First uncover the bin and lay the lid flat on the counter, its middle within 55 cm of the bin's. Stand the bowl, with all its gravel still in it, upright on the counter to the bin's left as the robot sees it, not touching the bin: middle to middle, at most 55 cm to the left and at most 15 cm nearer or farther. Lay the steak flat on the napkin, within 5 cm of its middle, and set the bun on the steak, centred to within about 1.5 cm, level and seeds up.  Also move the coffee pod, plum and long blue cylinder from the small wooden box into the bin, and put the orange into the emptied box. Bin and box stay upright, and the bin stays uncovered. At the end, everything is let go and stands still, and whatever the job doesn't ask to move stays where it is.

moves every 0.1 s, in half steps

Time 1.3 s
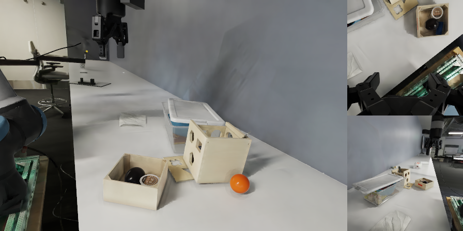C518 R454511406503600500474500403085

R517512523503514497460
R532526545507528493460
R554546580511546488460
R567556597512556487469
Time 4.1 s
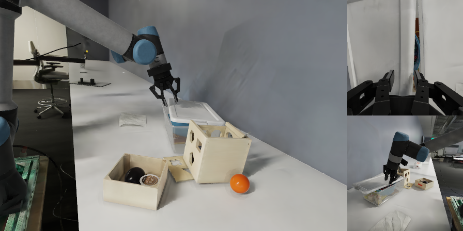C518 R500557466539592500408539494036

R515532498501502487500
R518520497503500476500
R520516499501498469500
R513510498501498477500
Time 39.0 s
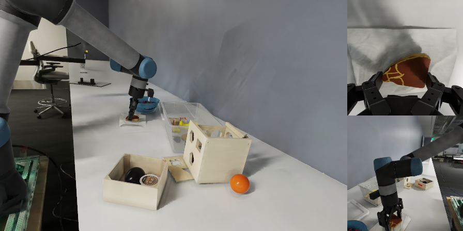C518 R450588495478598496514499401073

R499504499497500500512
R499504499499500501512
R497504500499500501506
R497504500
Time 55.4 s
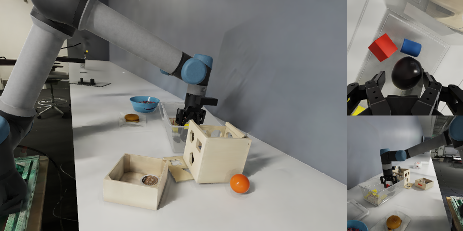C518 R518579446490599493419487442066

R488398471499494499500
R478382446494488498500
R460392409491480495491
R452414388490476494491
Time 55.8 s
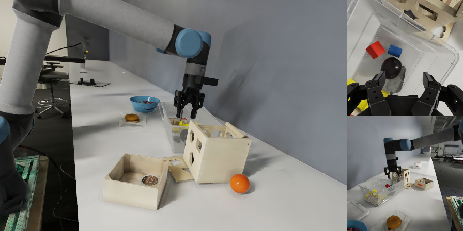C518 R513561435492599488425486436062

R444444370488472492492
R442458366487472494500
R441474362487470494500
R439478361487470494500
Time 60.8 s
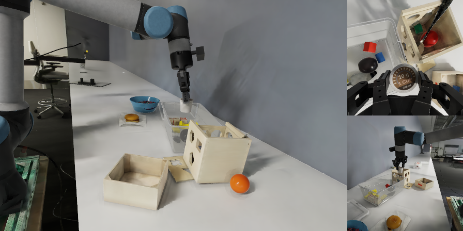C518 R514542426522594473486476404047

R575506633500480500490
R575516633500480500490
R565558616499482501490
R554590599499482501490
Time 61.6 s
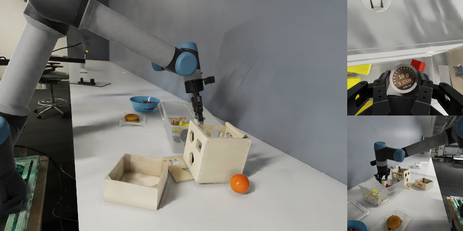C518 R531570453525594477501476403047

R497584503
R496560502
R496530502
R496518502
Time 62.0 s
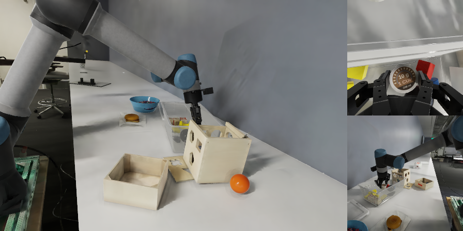C518 R531579453525594477501476403047

R496506502499498501514
R496504502500498500513
R497502503500500500513
R499502501500500500507
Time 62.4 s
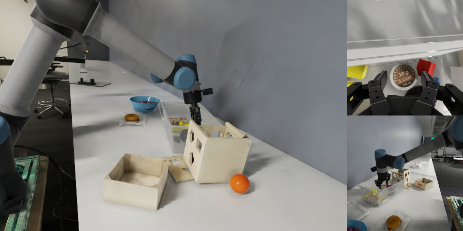C518 R530580453525594477501476403060

hold
hold
hold
R497468500
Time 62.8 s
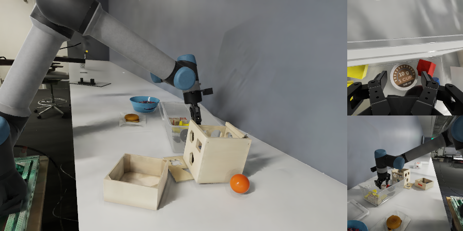C518 R530579454525594477501476403060

R497436497
R479398476497504500500
R463382454496506499500
R437394420493510499475
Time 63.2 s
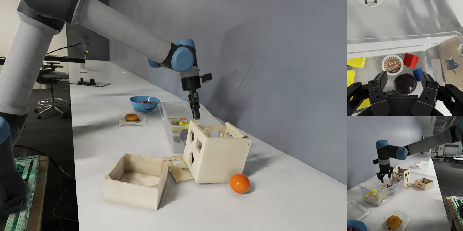C518 R525563448524594474499474404059

R423420403493512499475
R411454386492516501478
R409468385492516501493
R406484382490516502500
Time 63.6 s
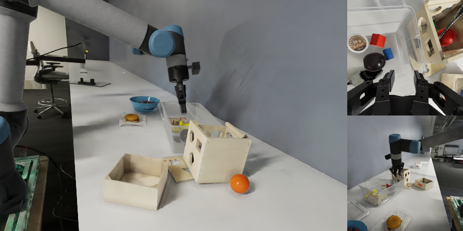C518 R509554429521592467491469406035

R405486381489516501500
R403488380489516501500
R403488380489516501500
R406492380492516501500
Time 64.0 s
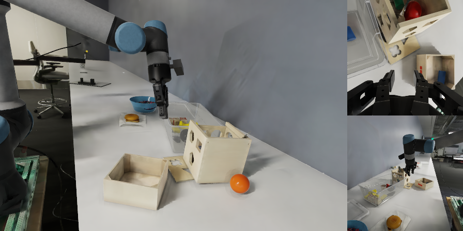C518 R492553407517590459482462409035

R406496380492516501500
R413510378492514501500
R419522377490514502500
R436550379492512501500
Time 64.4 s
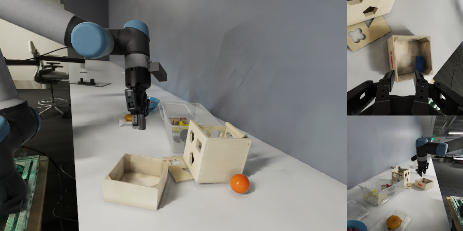C518 R476555385512587453474457414035

R450568384493510499500
R475574411496504499500
R490566435
R501538472
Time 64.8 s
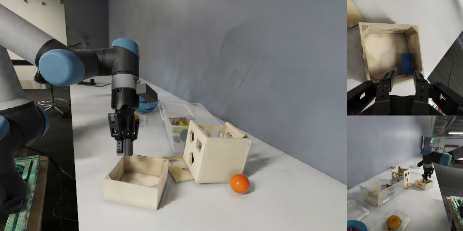C518 R471568370511586450472455415035

R501516487
hold
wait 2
R505510491502510515500
R508522485506518529500
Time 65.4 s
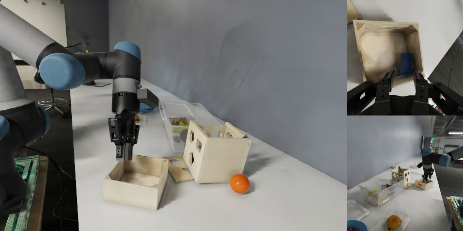C518 R472570369505587451472454416035

R514540475509528548500
R515552468511530557500
R506558466508524542500
R495556469504512520500
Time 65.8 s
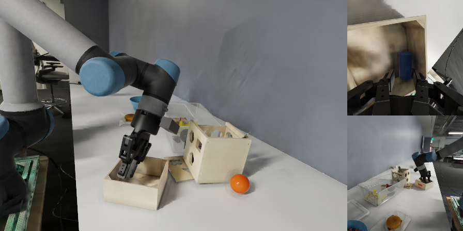C518 R473579363472586457472450418035

R489542477
R492532482
R495516490
R498508496
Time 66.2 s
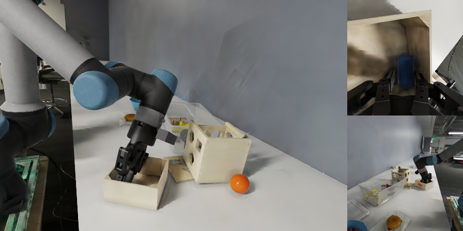C518 R472584361471586458472450418035

R499498499500500500465
R499494499500500500465
R499494499500500500468
R500498500501500501474
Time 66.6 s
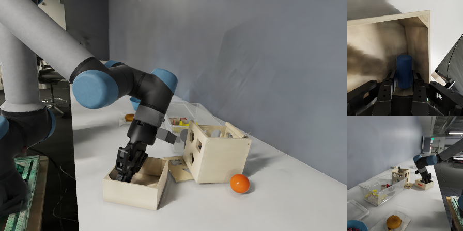C518 R472584361471586458472450418026

R500498500500500500474
R501498499500500500474
hold
hold
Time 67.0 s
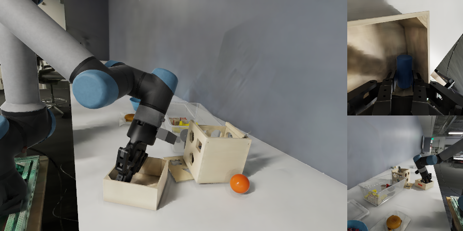C518 R472584360471586458472450418026

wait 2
R511472515
R520444529
R534406552
R541390566
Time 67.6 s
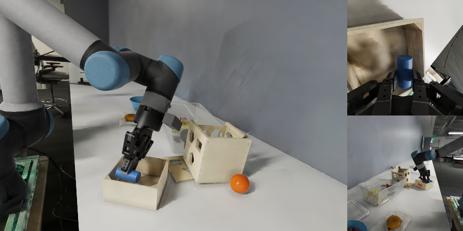C518 R476572366471586458472450418026

R549380581504498498490
R551386588507498498490
R553396597510496498490
R555404604510496498490
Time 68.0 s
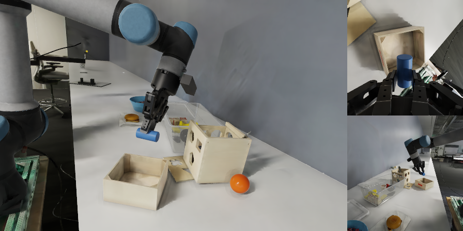C518 R485552383472588461473454415026

R558418613511492496490
R558426618513492498490
R559442627515490498490
R558450631518492497490
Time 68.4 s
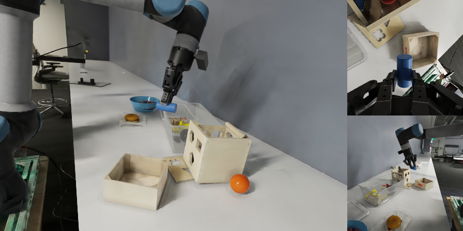C518 R496538404476591468477462410026

R558464637521490494490
R558472637522490496490
R557488641522488496490
R557496644524486497490
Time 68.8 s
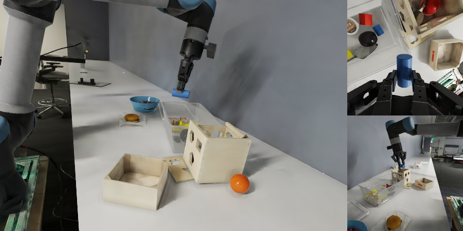C518 R507533429480596480482476405026

R554512644525486496490
R554520644527486494490
R551550633524488494490
R547572625522488496490
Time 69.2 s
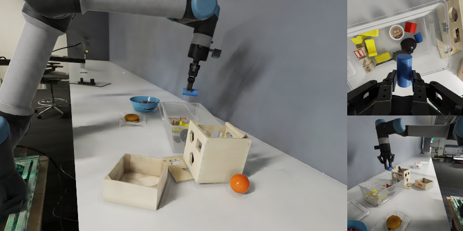C518 R517539455485599494489492401026

R534608591515490498490
R524628567513492498490
R509648532506496500490
R502652515
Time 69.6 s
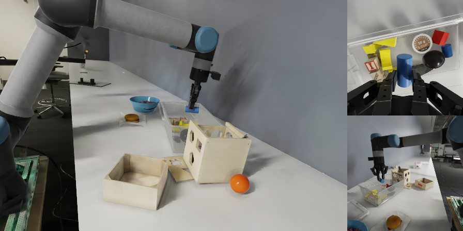C518 R521562465486599500493500400026

R496636504
R497616503
R497580503
R496558502
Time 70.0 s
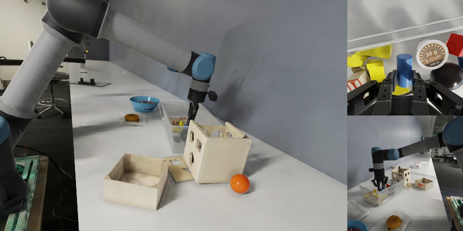C518 R521580465486599500493500400026

R496528502
R496516502
R497504503500500500514
R497502503500500500513
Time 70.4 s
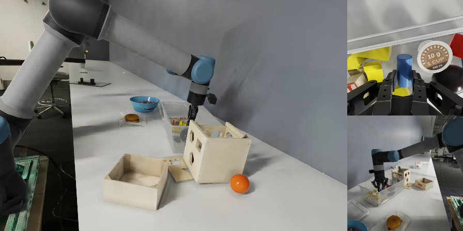C518 R521583465486599500493500400030

R499500501500500500513
R497500500500500500506
hold
hold
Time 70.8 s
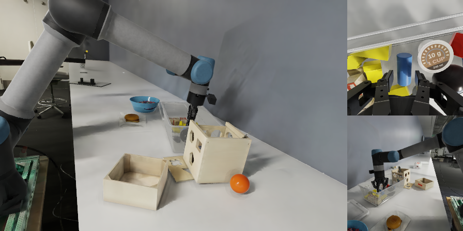C518 R521583465486599500493499400039

hold
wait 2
R500466500
R501434499
R507390483500506500500
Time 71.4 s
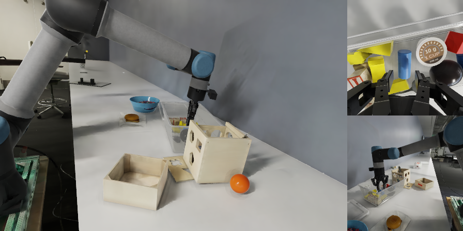C518 R520576465486599500493499400039

R511370467501510501500
R521368434503520503500
R530382412504528504500
R540410386504536504537
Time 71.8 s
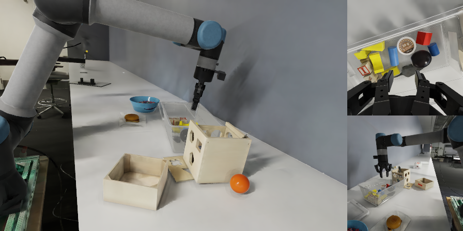C518 R524554453484599504480501402040

R542428374504540504537
R544452363504544504535
R545462358505546507522
R547476357505546507510
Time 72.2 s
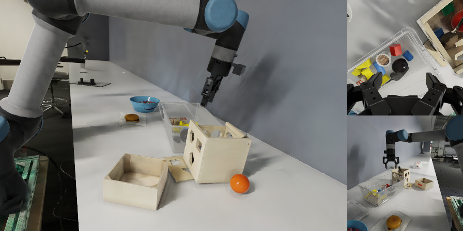C518 R532545429482598512454502411076

R546484354506544505500
R546490354506544505500
R546490354506546505500
R546492354505546507500
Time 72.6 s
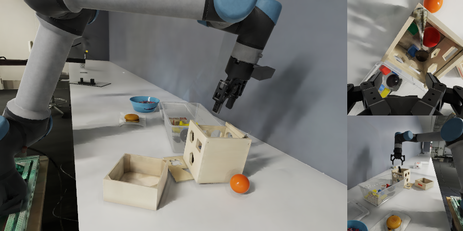C518 R540543403483597520431503428076

R546496354505546507500
R546502354505546507500
R546510354505548507500
R544538363506548508500
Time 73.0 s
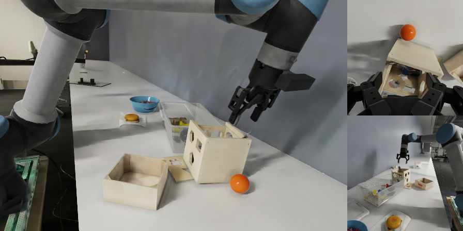C518 R548543377486595527413502451076

R542564371507548507500
R525604421506536505500
R511630464503524503500
R498622506500510503500
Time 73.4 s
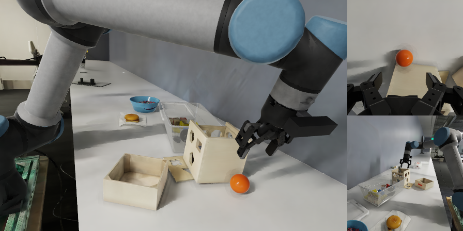C518 R552561365490594533404500471076

R495596514
R495552512
R497526503
R500508497
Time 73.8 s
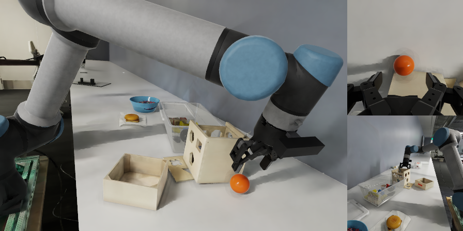C518 R552569367490594532404500472076

R499508499
R500506497
R500506497
R501504499
hold
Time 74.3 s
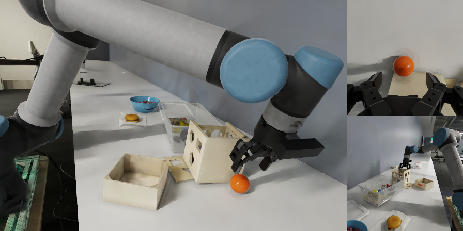C518 R552570367490594533404500472076

hold
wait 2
R498526511
R497552524
R495570530
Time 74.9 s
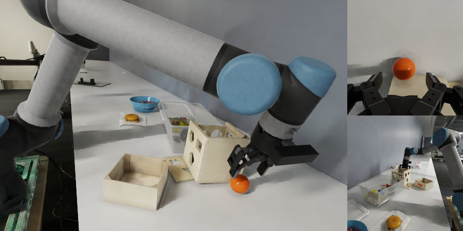C518 R552576369490594532404500472076

R495568530
R493554523
R494540519
R496520510
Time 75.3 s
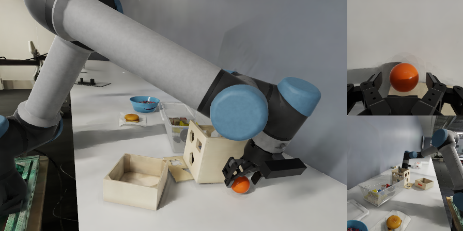C518 R551585372490594532404500472076

R498510509
R498498506501500501460
R498494506501500501460
R500494503500500500460
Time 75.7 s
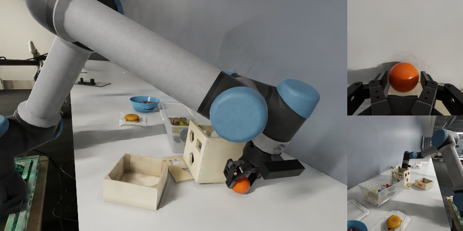C518 R551585372490594533404499472054

R501496501500500500460
R501496501499500499460
R499496501500500500460
R500498500500498500460
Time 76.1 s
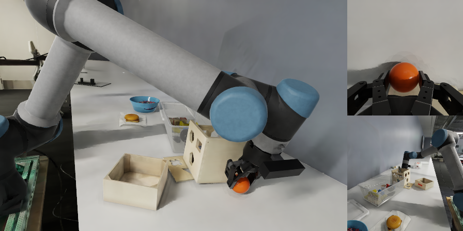C518 R551585373490594533404499472049

hold
hold
hold
hold
R502468491
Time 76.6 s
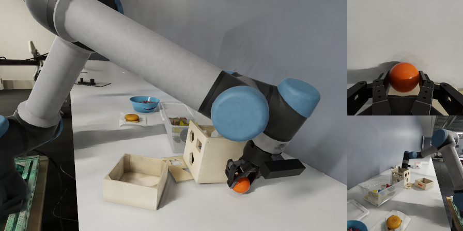C518 R551584372489594533404499471049

R504440480
R501396466499500499490
R496376456
R474362453494496495490
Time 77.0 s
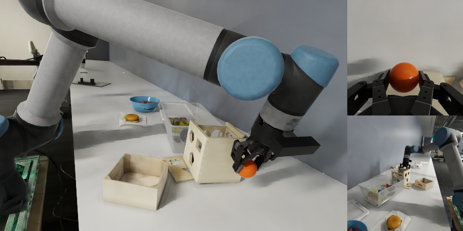C518 R550567367489594532404499471049

R458366457491494495490
R422384468487490494490
R398404476487490494490
R370440489484486491490
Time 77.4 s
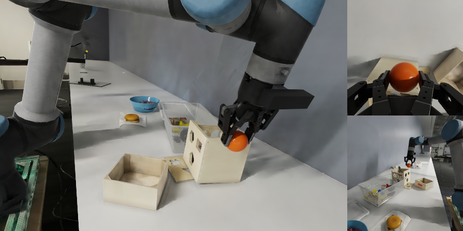C518 R535547362491597524406500465049

R362464498482486490490
R356492509481484491490
R356504514481486491490
R359526517483486493490
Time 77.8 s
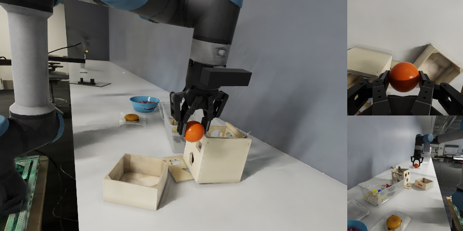C518 R509546364495599512410501456049

R362540520483488493490
R376568519485488492490
R389586517487488494490
R420612512491490495490
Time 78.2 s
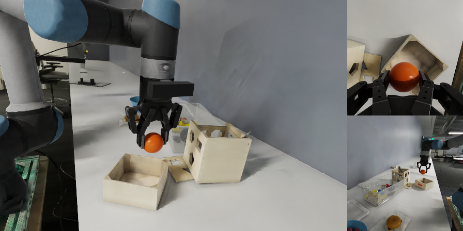C518 R487559367499600503414500450049

R441626509491494498490
R469620505
R485604502
R497572500
